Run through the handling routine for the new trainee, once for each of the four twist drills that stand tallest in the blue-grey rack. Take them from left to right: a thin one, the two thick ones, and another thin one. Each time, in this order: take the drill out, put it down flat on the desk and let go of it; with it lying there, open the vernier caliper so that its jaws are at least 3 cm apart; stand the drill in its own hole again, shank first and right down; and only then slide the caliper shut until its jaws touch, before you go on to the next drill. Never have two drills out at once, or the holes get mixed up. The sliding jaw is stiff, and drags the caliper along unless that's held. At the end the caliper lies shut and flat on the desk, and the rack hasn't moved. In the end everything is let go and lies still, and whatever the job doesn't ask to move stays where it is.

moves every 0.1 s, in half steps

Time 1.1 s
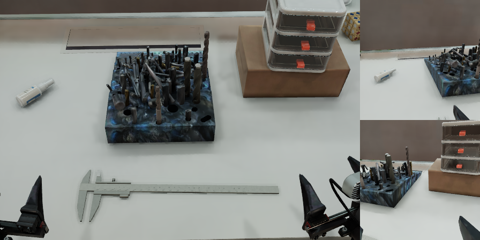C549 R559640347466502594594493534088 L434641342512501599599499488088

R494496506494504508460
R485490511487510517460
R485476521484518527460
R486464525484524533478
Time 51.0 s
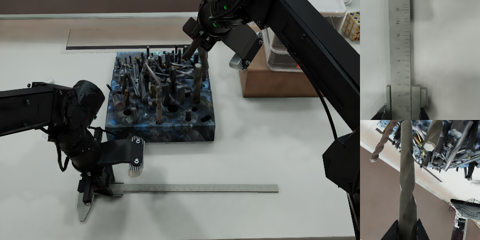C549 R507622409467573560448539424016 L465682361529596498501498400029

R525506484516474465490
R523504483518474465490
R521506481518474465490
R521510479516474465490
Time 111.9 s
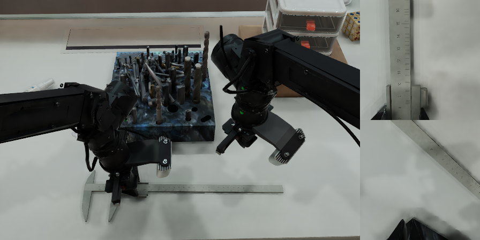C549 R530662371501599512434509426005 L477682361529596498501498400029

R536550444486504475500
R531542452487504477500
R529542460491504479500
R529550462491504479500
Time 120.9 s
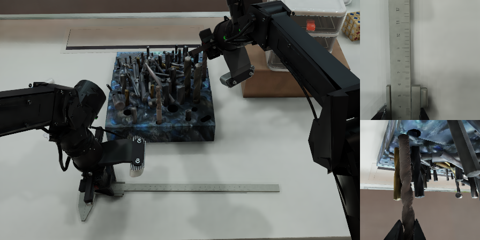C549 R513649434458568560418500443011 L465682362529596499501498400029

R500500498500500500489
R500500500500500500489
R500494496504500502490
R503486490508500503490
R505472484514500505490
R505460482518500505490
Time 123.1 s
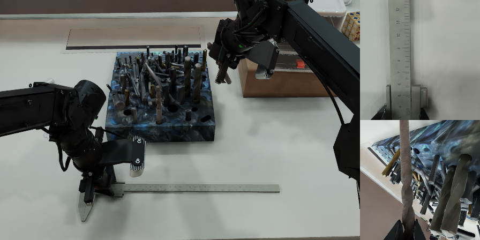C549 R516641415463579549471541413011 L465682362529596498501498400029

R507512460510464469490
R508514462512464469490
R511516461512464467490
R510516465514466467490
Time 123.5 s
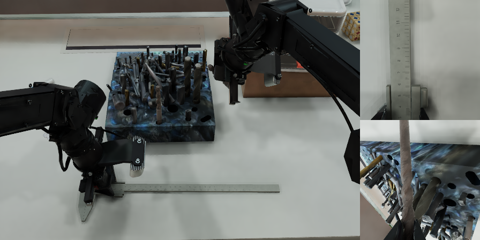C549 R518646406467584543500546411011 L465682362529596498501498400029

R512514469516466467490
R514516471516466469490
R516518473518466469490
R518518473518466467490
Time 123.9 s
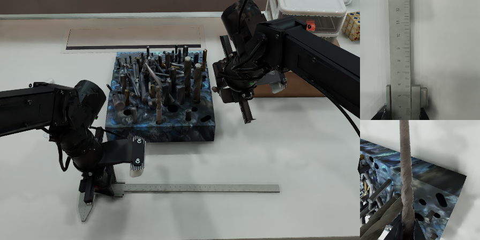C549 R521652398474587542528548417011 L465682362529596498501498400029

R518516475518466467490
R518518477518468467490
R519520479518468467490
R521520479520468467490
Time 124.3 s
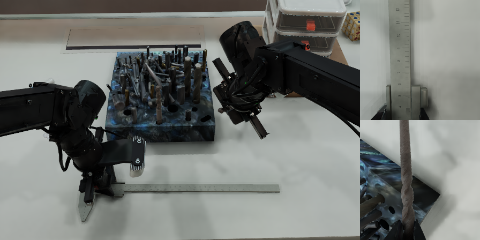C549 R524658392482588543553546429011 L465682362529596498501498400029

R521518481520468467490
R521518483520468467490
R521518485520468467490
R521520485520468467490
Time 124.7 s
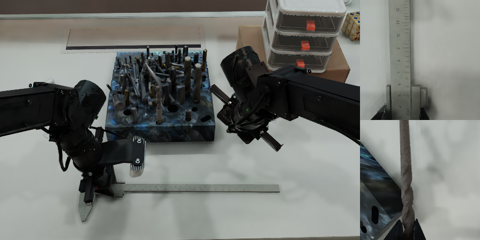C549 R528664387489588547575538446011 L465682362529596498501498400029

R521518487520468467490
R519518487522468467490
R519518489522468467490
R519516491522468467490
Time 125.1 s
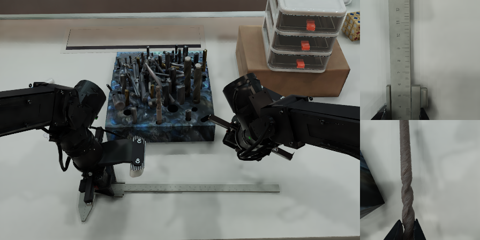C549 R532670382495585553590526466011 L465682362529596498501498400029

R516516495522470467490
R514516497522470467490
R512518499522470469490
R512516499522470469490
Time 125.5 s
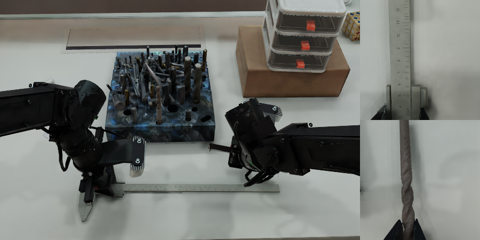C549 R534676379499580559599511488011 L465682362529596498501498400029

R508504505517482479490
R503500508515488485490
R504504506513488487490
R506510502511490487490
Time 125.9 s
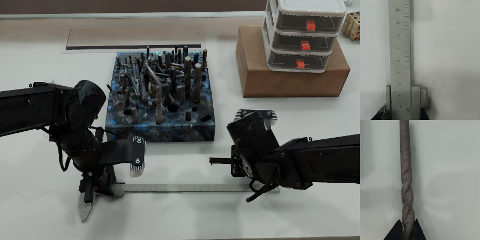C549 R535678379499577564600503498011 L465682362529596498501498400029

R506506504509494491490
R504504506506498494490
R502508504506500496490
R504512504
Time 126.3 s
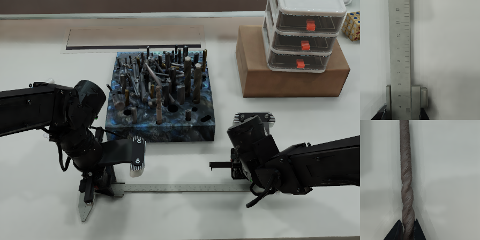C549 R535679379499575566600500501011 L465682362529596498501498400029

R504516502
R504514498
R504510496
R504508494
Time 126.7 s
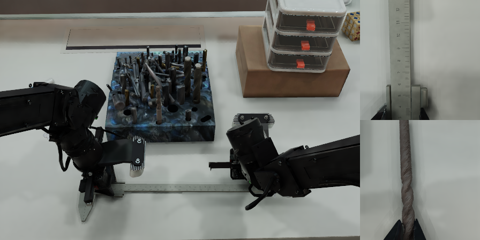C549 R535680380500573568600500500011 L465682362529596498501498400029

R504508494
R504508494
R504508494
R504508494
R504508494
R504506494
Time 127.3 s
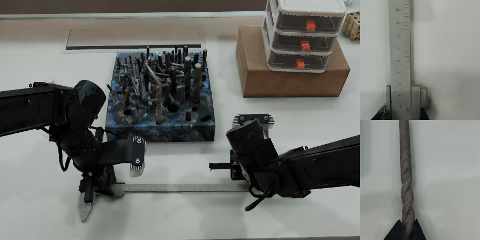C549 R535681380500573568600499500011 L465682362529596498501498400029

R502506496
R502504496
R500502496
R500504498
R502502498
R500502498
R500504498
R500502498
R500502498498500500523
R500502498498500500523
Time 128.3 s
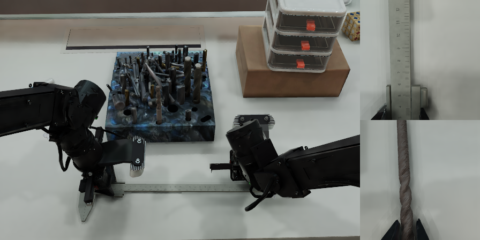C549 R536681380503573568600497499022 L465682362529596498501498400029

R499494492498498502517
R491486485498496504500
R492480469
R494474462
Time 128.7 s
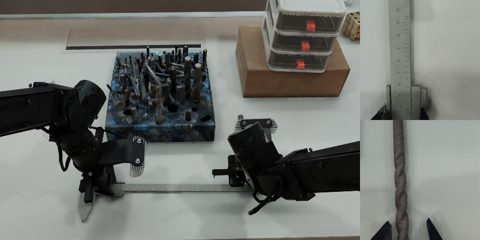C549 R537681374502577564600497501032 L465682362529596498501498400029

R495474460506500504500
R494472462510504505500
R494478468512504505500
R496486474512506505500
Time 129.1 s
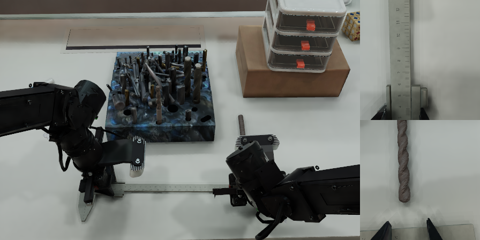C549 R536680364501577564600496502032 L465682362529596498500498400029

R495496488512504507500
R496506496508504505500
R494512496506502504500
R495518490
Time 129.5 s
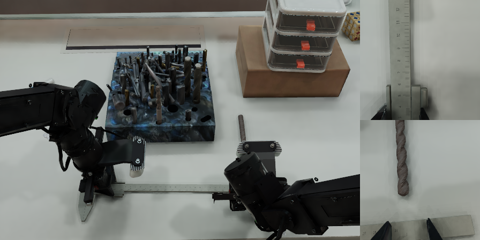C549 R536680363503572569600497499032 L465682362529596498500498400029

R493518490 L498494500
R493516490494496504500 L498488500
R495516490492494501500 L500490500
R495516488492494501500 L500490500
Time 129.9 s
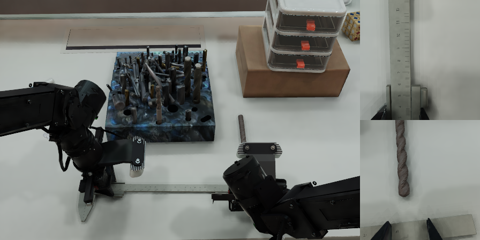C549 R536680363503571571600498497032 L465682361529596498501498400029

R495516488492494501500 L508490501
R495516488492494501500 L516490501
R495516488492494501500 L530492502
R495516488492494501500 L542492503
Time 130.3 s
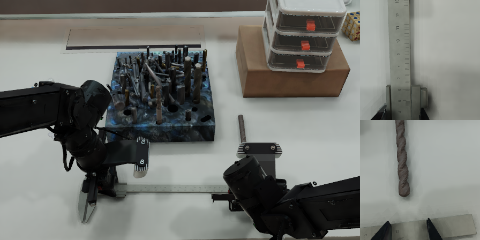C549 R536680363503571571600498497032 L467682361526597498501497400029

R495516488492494501500 L536490504
R495516488492494501500 L534490504
R495516488492494501500 L534490504
R495516488490494501500 L534490504
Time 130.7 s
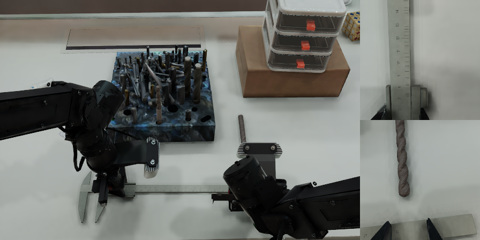C549 R536680363503571571600498497032 L471682361526597498501497400029

R495516488490494501500 L532490504502500494490
R495516490492494501500 L526490506502500494490
R495516490492494501500 L524494506502500494490
R495516488492494501500 L524496506502502494490
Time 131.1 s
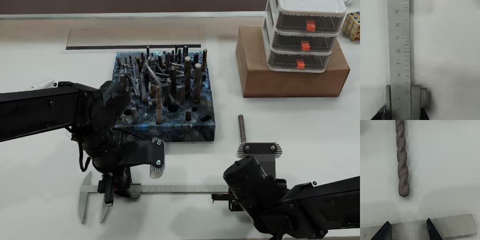C549 R536680363503571571600498497032 L474682361525597498502497400029

R495516488492494501500 L528500506502502494490
R495516488492494501500 L524500506502500494490
R495516488492494501500 L520498505502500494490
R495516488492494501500 L516498505500500494490
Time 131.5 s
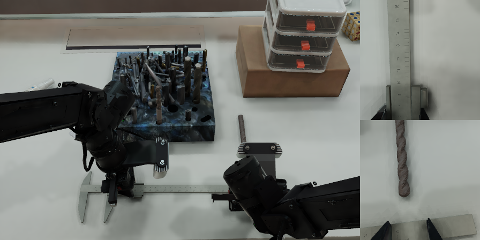C549 R536680363503571571600499497032 L475682361525597498501498400029

R495516488490494501500 L516498505500500494490
R495516488490494501500 L516498505500500494490
R495516488492494501500 L514498505502500494490
R495516488492494501500 L514498503502500494490
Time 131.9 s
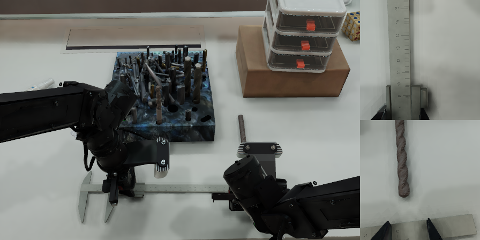C549 R536680363503571571600499497032 L476682361525597498501498400029

R495516488492494501500 L512498505500500494490
R495516488492494501500 L510498503
R495516488492494501500 L510498503
R495516488492494501500 L510498503
R495502490490494499500 L508498503
R494490494490494499500 L508498503
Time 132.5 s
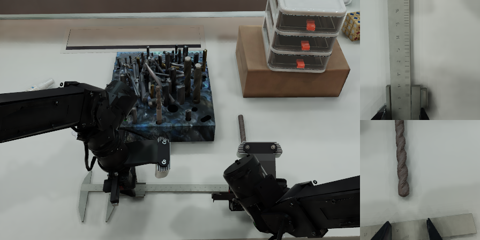C549 R536680363503572569600498498032 L476682361526597498501498400029

R494484508492494501500 L508498503
R494480526 L504498500
R491480546
R490480561508500505500
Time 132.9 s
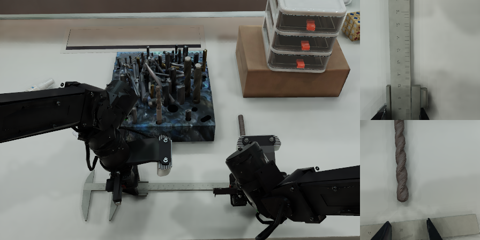C549 R537680366502577564600497500032 L477682362528596499502498400029

R490484569510500505500 L498500496
R489488571510500505500 L496500496
R488482557512500507500 L496500496
R491490548512500507500 L496500496
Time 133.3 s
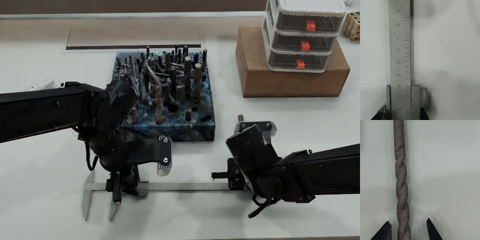C549 R536681375502577564600497500032 L477682362528596499502498400029

R491496548510500505500 L496500496
R491496540508500505500 L496500496
R495500520506498502500 L498500498
R497504510
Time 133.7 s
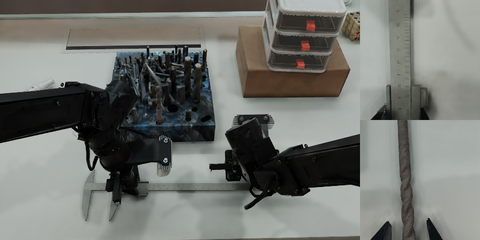C549 R535681379501575566600498500032 L477682362528596499501498400029

R497502508
R498502504
R500502502500500502467
R500502502500500502467
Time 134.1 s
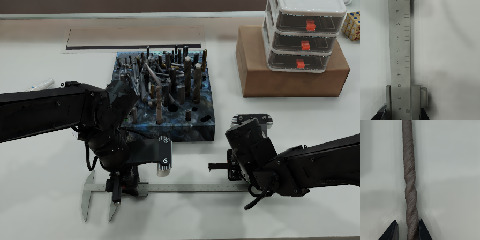C549 R534681380499574567600500501015 L477682362528596498501498400029

R504502502500502498481
R506502502500502498489
R506502500500502498489
R506502500500502498489
R506494500
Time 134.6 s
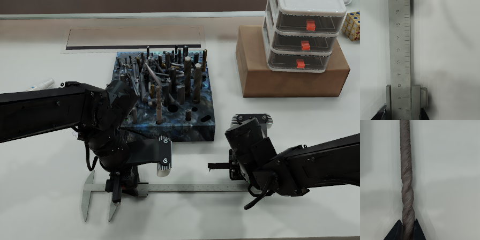C549 R534681380500574567600500501011 L477682361528596498501497400029

R506486500
R506474500
R502464502
R497466508506500502490
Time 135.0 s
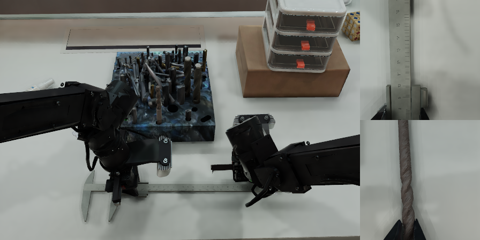C549 R536680378503577563600496501011 L477682361528596498501497400029

R493470516510500507490
R489472519512500507490
R489472519512500507490
R489472519512500507490
R489472519512500507490
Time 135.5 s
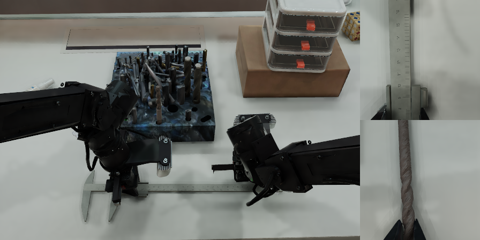C549 R536679378502577564600496501011 L477682361528596498501497400029

R489474517510500507490
R491480513508500505490
R495488508
R498496504
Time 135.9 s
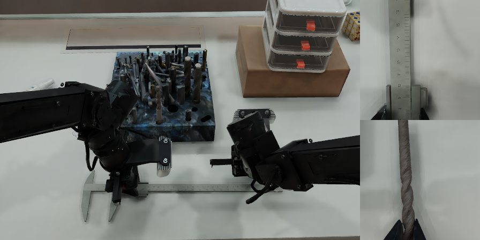C549 R535677380501575566600498501011 L477682361528596498501497400029

hold
hold
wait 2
R500494502497508508490
R498490506493514516490
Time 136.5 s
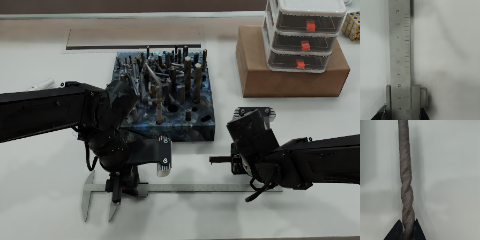C549 R535676381500575566600501499011 L477682361528596498501497400029

R495488508488522525490
R496488506486526529490
R496486506484530531490
R494484508482530533490
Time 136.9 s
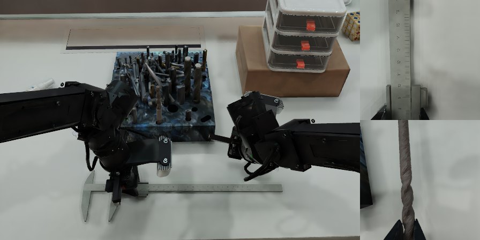C549 R533671384496578562597519482011 L477682361528596498501497400029

R491482509482530533490
R492484507480530533490
R490482507480530533490
R491480511482530533490
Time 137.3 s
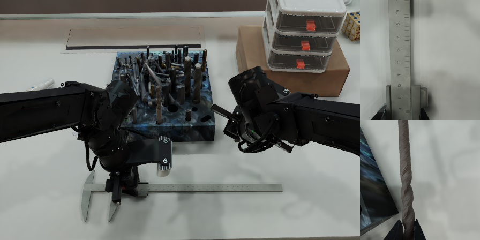C549 R531665387490582557585536462011 L477682361528596498501497400029

R489480511482530533490
R487478513480530533490
R485478513480528533490
R487476513482528531490
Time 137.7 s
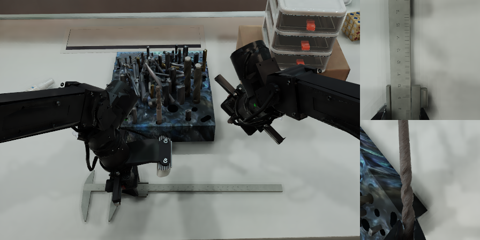C549 R528658392483583553567549444011 L477682361528596498501497400029

R487478513482530531490
R487476515482530533490
R487478515482530533490
R487478517482530533490
